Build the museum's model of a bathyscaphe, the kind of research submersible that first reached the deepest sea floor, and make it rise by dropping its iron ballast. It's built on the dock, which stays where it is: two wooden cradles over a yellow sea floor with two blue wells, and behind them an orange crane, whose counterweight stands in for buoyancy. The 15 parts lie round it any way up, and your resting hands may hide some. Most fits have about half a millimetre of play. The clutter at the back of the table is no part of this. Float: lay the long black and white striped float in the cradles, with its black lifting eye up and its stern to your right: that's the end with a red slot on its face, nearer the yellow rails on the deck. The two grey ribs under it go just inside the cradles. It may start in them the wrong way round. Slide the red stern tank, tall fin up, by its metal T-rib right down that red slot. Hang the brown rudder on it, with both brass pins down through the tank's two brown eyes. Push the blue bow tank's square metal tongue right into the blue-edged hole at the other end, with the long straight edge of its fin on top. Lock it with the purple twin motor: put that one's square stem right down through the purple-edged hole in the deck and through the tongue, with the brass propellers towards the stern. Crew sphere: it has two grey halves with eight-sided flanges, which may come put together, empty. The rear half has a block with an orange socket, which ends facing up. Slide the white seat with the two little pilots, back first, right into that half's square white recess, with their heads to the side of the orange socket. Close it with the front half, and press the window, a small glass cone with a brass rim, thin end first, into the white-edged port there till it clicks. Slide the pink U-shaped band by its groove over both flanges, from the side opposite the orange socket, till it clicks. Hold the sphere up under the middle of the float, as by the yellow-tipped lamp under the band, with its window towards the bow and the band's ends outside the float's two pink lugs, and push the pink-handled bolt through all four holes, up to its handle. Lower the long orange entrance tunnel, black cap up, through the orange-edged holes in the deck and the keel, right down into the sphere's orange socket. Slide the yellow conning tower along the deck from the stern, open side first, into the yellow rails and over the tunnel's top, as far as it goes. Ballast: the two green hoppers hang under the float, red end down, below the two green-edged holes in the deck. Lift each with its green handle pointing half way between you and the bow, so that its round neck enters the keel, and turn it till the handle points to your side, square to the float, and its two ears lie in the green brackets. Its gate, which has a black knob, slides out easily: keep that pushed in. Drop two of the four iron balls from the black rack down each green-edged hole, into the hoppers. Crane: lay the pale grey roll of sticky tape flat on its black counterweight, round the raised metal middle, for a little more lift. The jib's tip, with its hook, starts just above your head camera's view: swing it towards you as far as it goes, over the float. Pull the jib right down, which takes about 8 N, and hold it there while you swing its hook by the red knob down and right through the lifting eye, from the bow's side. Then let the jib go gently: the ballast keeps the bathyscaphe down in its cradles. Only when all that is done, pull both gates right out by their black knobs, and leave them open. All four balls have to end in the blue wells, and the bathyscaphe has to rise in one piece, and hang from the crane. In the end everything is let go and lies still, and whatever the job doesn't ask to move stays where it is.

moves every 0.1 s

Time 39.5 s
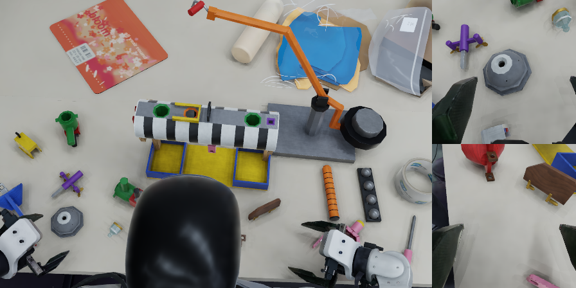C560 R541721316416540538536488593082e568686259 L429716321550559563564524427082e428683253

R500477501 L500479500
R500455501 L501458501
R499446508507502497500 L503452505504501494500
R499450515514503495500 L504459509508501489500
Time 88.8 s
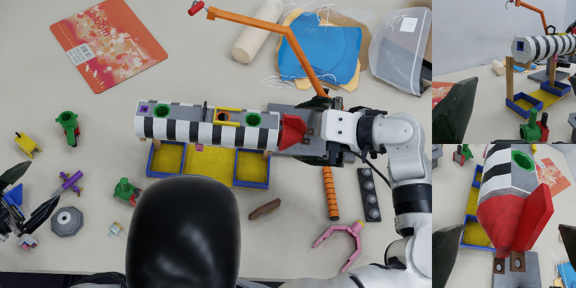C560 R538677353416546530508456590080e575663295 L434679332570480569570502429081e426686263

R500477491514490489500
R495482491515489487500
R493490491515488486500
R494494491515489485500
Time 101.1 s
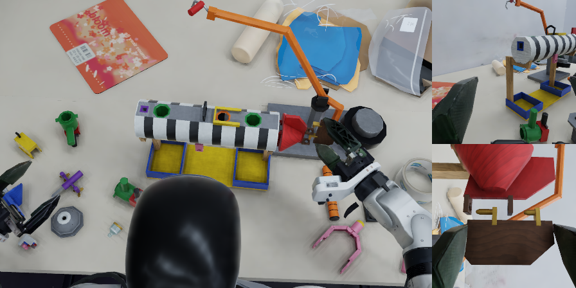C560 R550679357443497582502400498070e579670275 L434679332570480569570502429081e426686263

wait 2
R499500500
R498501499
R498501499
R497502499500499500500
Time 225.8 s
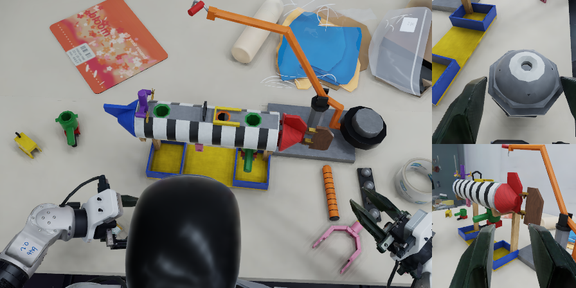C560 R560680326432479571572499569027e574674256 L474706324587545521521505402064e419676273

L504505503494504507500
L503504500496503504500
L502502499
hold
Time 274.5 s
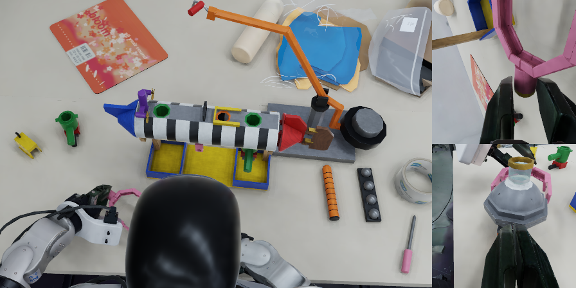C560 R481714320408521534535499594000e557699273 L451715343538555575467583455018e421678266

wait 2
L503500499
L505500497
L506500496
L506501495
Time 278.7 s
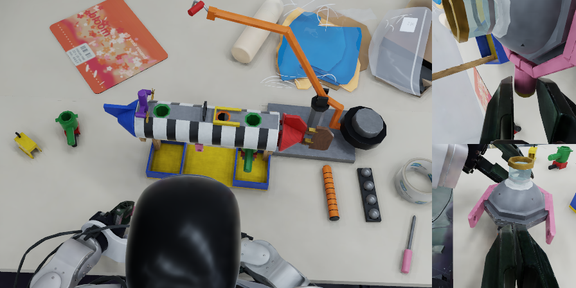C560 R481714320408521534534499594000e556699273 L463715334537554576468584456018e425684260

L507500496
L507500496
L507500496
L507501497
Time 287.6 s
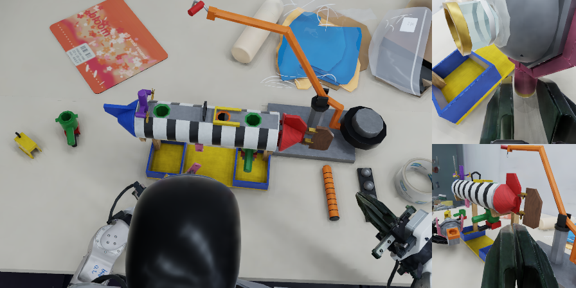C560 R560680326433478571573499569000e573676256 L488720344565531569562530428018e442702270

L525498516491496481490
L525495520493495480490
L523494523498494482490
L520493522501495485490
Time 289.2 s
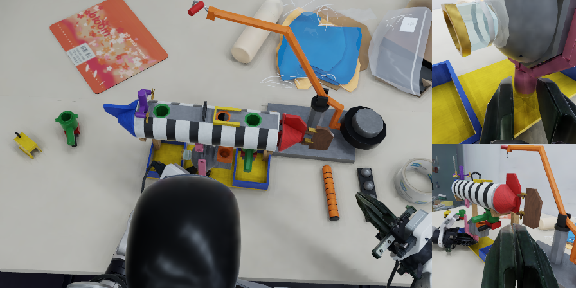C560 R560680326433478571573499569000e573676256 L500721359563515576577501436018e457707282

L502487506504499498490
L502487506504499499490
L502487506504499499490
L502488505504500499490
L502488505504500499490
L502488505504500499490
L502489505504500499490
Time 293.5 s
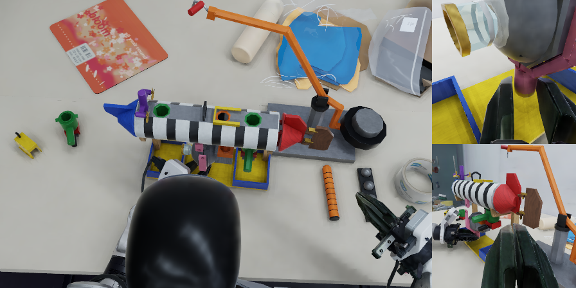C560 R560680326433478571573499569000e573676256 L501717361563512577577503436018e457707283

L498499502
hold
hold
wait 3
R500502502499501492500
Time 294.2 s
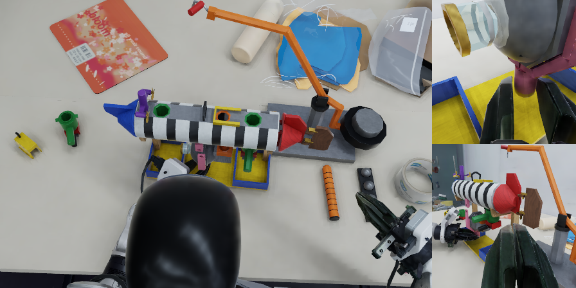C560 R560680327433479571573499569000e573676256 L500717361563512577577503437018e457707283

R499505504498501484500
R498507505497501479500
R498507505497500478500
R499508503497499478500
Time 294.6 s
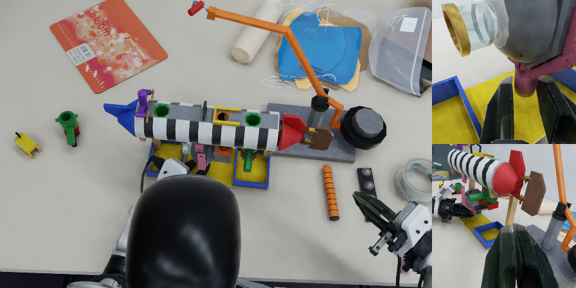C560 R560683328430497572572488569000e575672256 L500717361563512577577503437018e457707283

R500508503497499478500
R502510501496497479500
R502510500495496479500
R505511497495494480500
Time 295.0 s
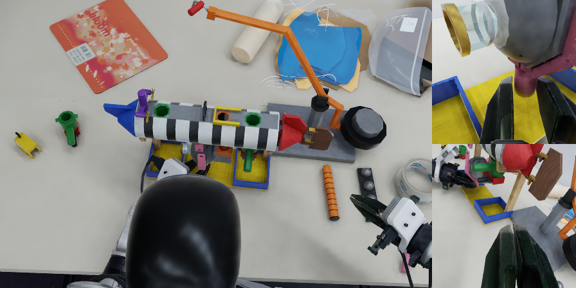C560 R560687328429520568563474573000e577666257 L500717361563512577577503437018e457707283

R506512495495493480500
R506513493495491481500
R506513491496490481500
R507512489498489482500
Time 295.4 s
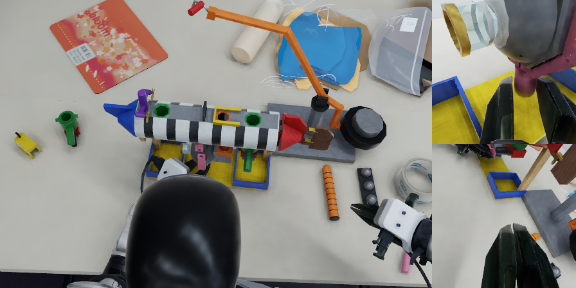C560 R562692324430544556545466583000e578661259 L500717361563512577577503437018e457707283

R507512488499488482500
R507511489500488481536
R507510490501488481536
R506509491502489481524
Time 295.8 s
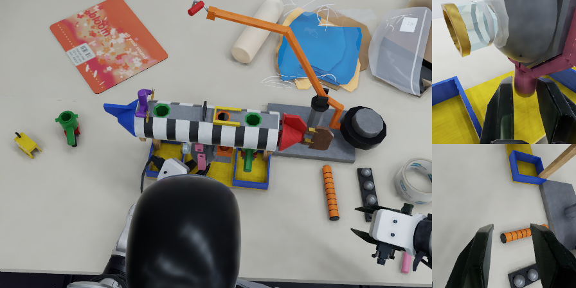C560 R563696320432558546526460588030e578660260 L500717361563512577577503437018e457707283

R506509491502490480505
R507509492502490480500
R506507495503490480500
R507507496503490480500
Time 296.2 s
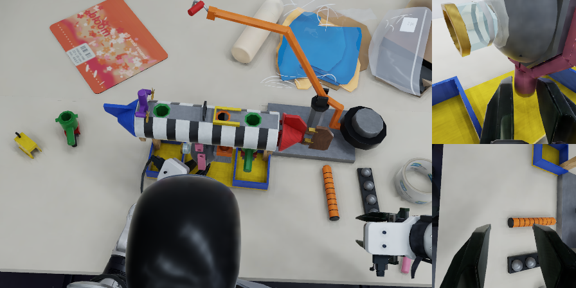C560 R566700317444574537502456590035e578658259 L500717361563512577577503437018e457707283

R507507495502490480500
R508506496502490479500
R509506496502490479500
R510506497502490480500
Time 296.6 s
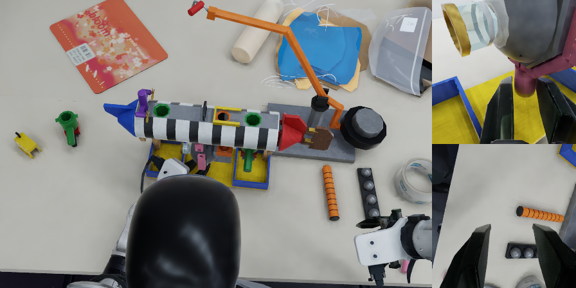C560 R569703315459586531478458588035e578657259 L500717361563512577577503437018e457707283

R512507497501491480500
R513508496501491481500
R514508495500490481500
R515508495500489481500
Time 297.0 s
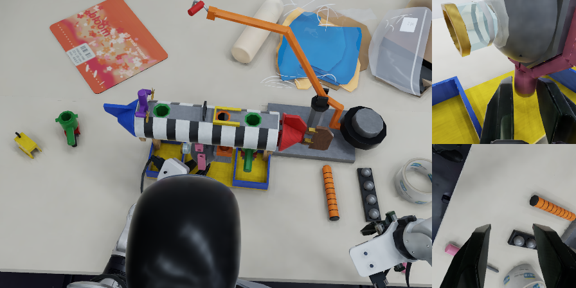C560 R573706313476593526458466584035e578657259 L500717361563512577577503437018e457707283

R516507496500488481500
R517507496500487482500
R518508496499486483500
R520509495499485484500
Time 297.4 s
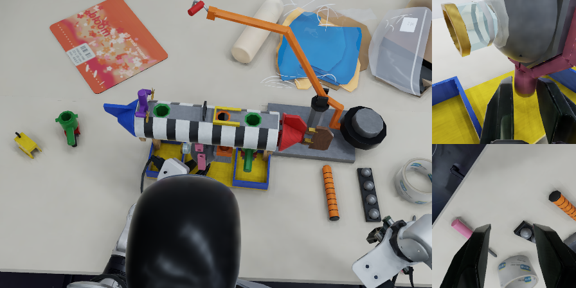C560 R579708312492597523437477575035e578657259 L500717361563512577577503437018e457707283

R521510494498484485500
R523511493498484486500
R524511492497483487500
R524511492497483489500
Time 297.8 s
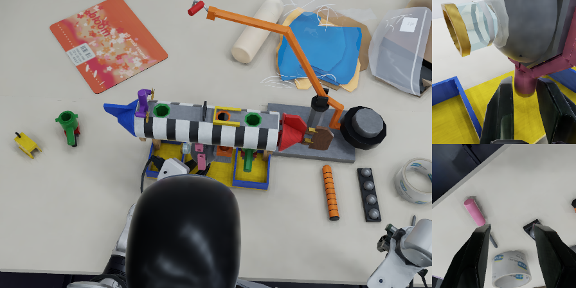C560 R586711310504598521420490559035e578658261 L500717361563512577577503437018e457707283

R523510491496485491500
R520509491496488493500
R516508491497491495500
R513507492498493497500
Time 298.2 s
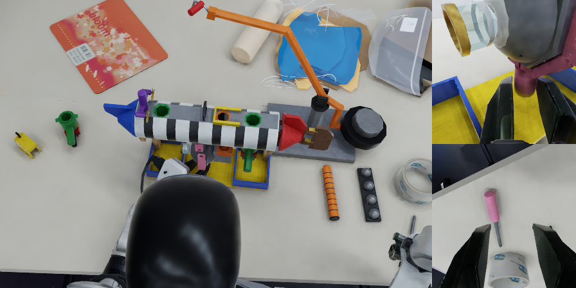C560 R591713309508598520411498545035e579661262 L500717361563512577577503437018e457707283

R512506493498494498500
R511504495498495497500e501494501
R511504495498495497500e501489500
R511503498499495497500
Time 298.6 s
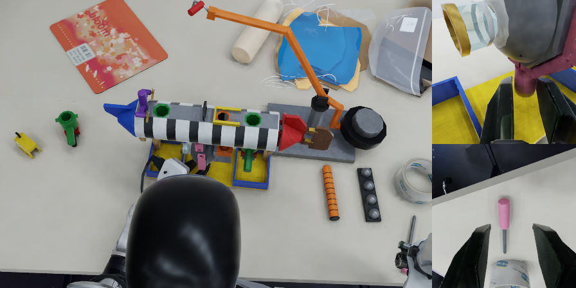C560 R595714307508598518408501539035e579660263 L500717361563512577577503437018e457707283

R508502502501496498500
R506501500
R503501498e500495500
R502501499e500495500
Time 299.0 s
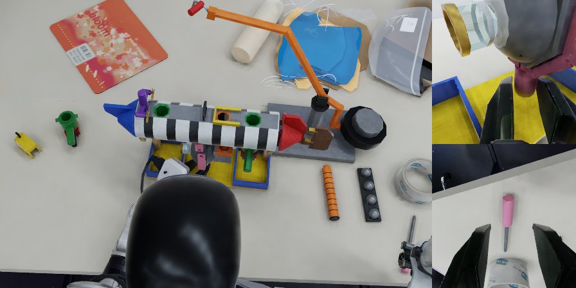C560 R596715307509598518407502536035e579659263 L500717361563512577577503437018e457707283

hold
R501500502
R501501499
R501501498
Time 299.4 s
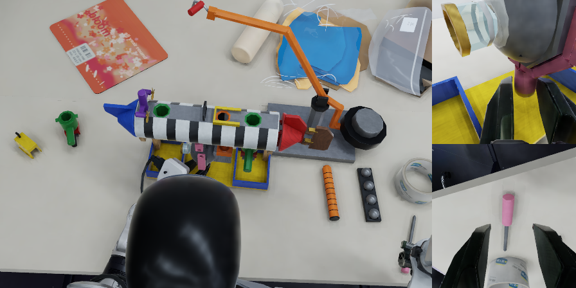C560 R596715307509598519407502536035e579659263 L500717361563512577577503437018e457707283

hold
hold
hold
hold
R501507502500500502500
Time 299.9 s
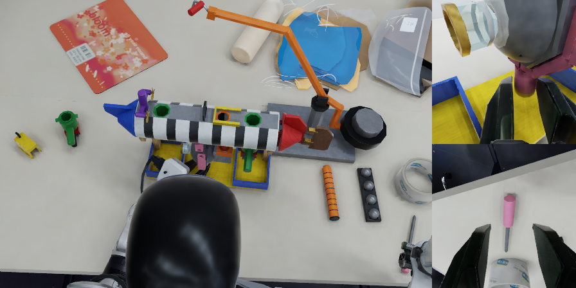C560 R596715307509598518407502536035e579659263 L500717361563512577577503437018e457707283

R501513503501500503500
R503518503500500503500
R503518503500500503500
R503514501
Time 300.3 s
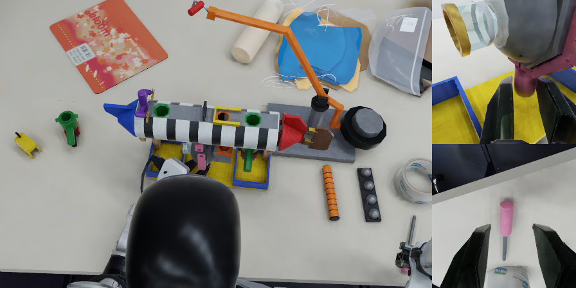C560 R596720309505598520407497536035e579660265 L500717361563512577577503437018e457707283

R502511500
R501509501e501498504
R501509502e501498504
R501506501
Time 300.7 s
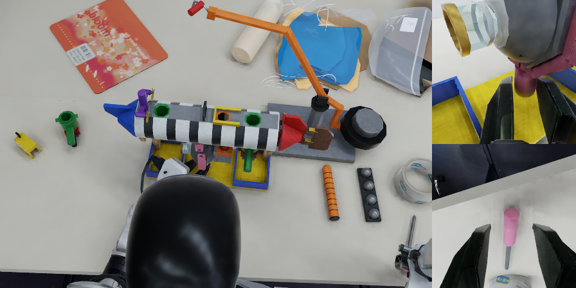C560 R597724309505598519407498537035e579661266 L500717361563512577577503437018e457707283

R500506502
R500506502
R501507502
R501507501
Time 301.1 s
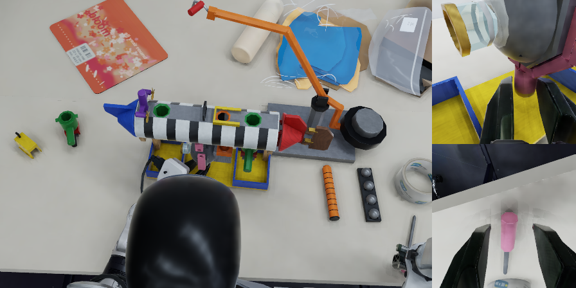C560 R597726310504598519407497536035e579661267 L500717361563512577577503437018e457707283

R501505500
R501502500
hold
hold
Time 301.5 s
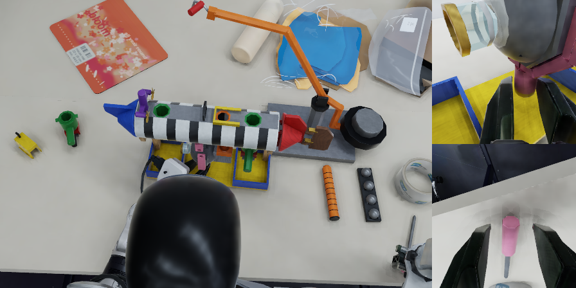C560 R597727309504598519407497537035e579662267 L500717361563512577577503437018e457707283

hold
R500500501500499500494
R500500500500499500494
R500500500500500499488
R500499500500500499488
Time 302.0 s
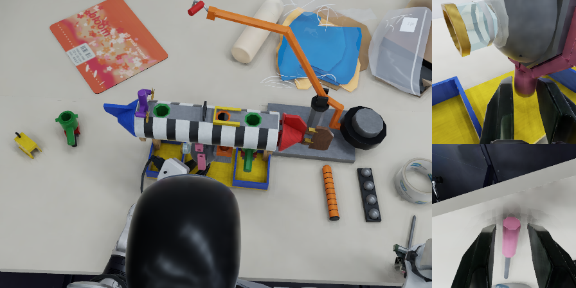C560 R597727309505598519407498536023e579662267 L500717361563512577577503437018e457707283

R500499501500500500488
R499500500500500501489
R499500500500500501491
R500500499500500500492
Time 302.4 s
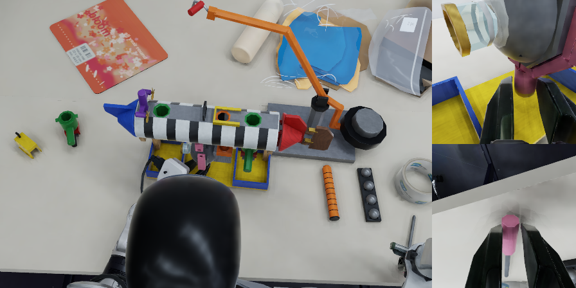C560 R597727310505598519407497536014e579662267 L500717361563512577577503437018e457707283

R500500499500500500495
R500500499500500500495
R500500500500500500504
hold
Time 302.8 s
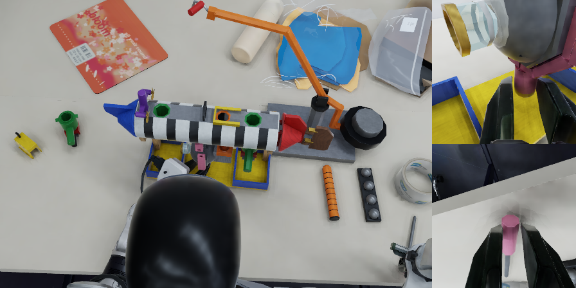C560 R597727309505598519407498536014e579662267 L500717361563512577577503437018e457707283

hold
hold
R496486500
R493471500500500502500
R478468503504498509500
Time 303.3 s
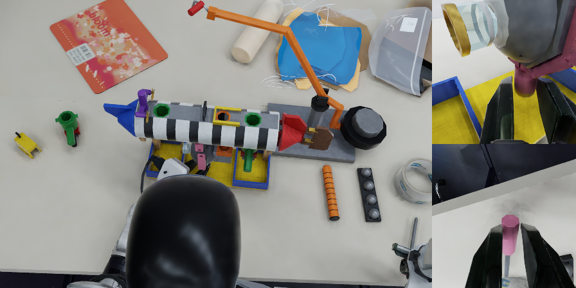C560 R596722308503598518407496537014e579660265 L500717361563512577577503437018e457707283

R467473506508496516500
R471484505507496514500
R470487501506497513500
R465487497505498515500
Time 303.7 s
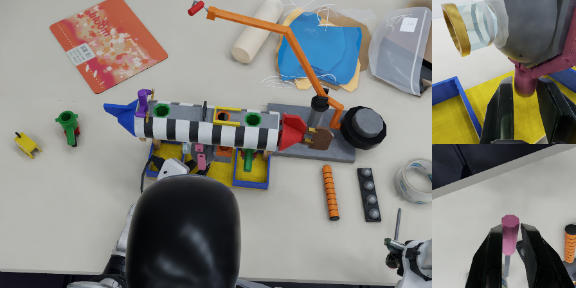C560 R585717309486596524408479533014e579659262 L500717361563512577577503437018e457707283

R464488494504499515500e497494485
R463490493504499515500e496492486
R460492494504499516500
R457492496505499517500
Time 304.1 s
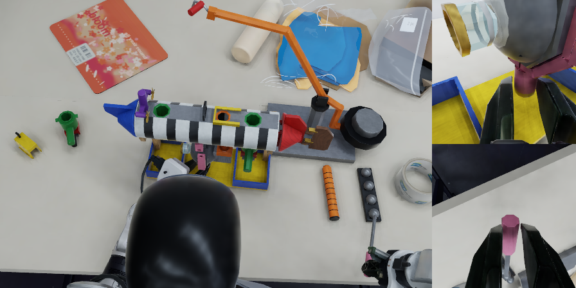C560 R572715305469591526413462531014e577657257 L500717361563512577577503437018e457707283

R456494497504499518500
R456496499504498518500
R462498500503499516500
R461497502503499517500
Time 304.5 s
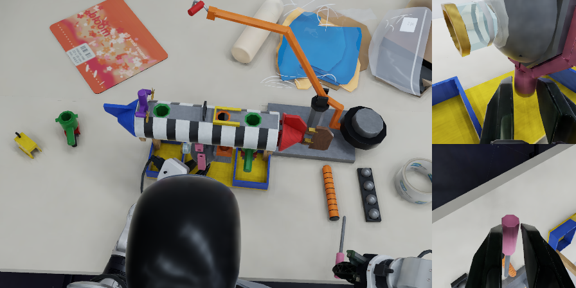C560 R559714304452583529421445527014e576660254 L500717361563512577577503437018e457707283

R458495505504499519500
R462494505503499517500
R462493505503499517500
R460491506503499519500
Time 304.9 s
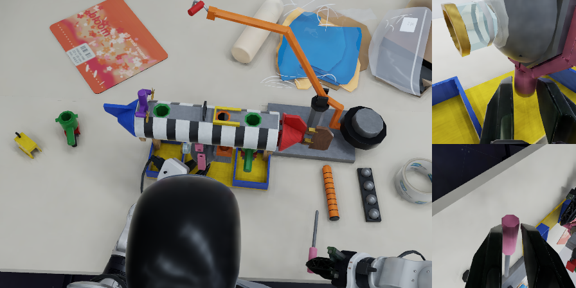C560 R546712307437571531432430522014e576663254 L500717361563512577577503437018e457707283

R463491507503499518500
R462490506502499517500
R460489507503499518500
R462489507503500518500
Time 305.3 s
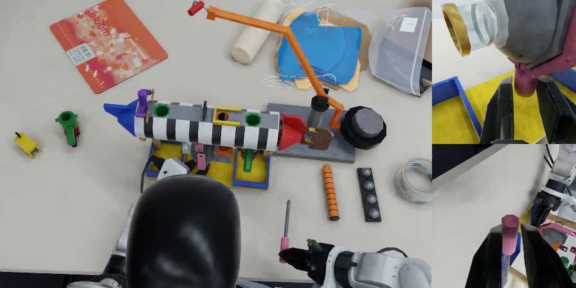C560 R535710310426559533444419517014e576666256 L500717361563512577577503437018e457707283

R462488507502500518500
R460485507502499518500
R462485507502499517500
R462485506502499517500
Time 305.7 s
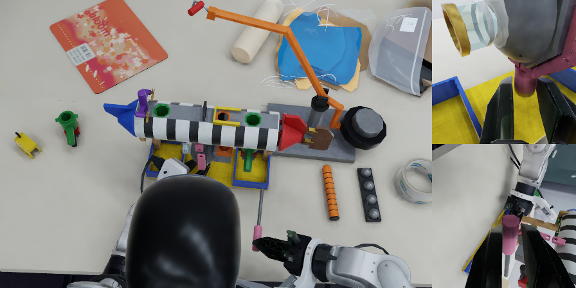C560 R521705315415540535461409511014e575674260 L500717361563512577577503437018e457707283

R461484507502499518500
R461483507502499518500
R462482506502499517500
R463482506502499516500
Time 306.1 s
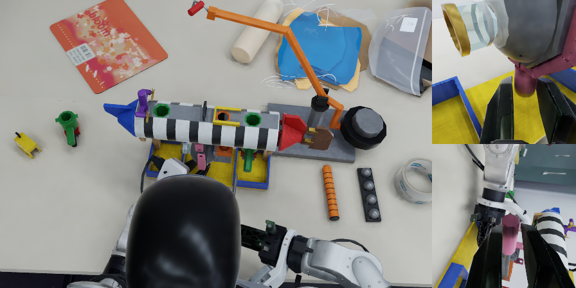C560 R508699319409521537480402506014e572683264 L500717361563512577577503437018e457707283

R466484505502498514500
R473488502502498510500
R478490501501498508500
R481490501501499507500
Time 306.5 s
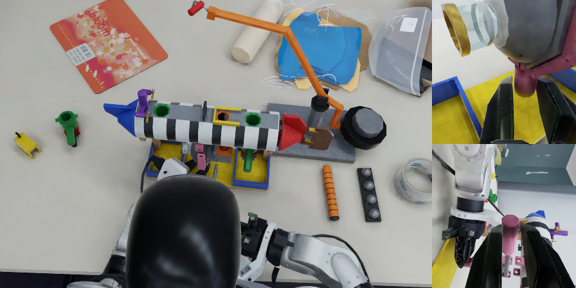C560 R499696322408510537491400503014e568690268 L500717361563512577577503437018e457707283

R482489500501499507500
R485491499501499506500
R487491499502498506500
R488492498502498505500
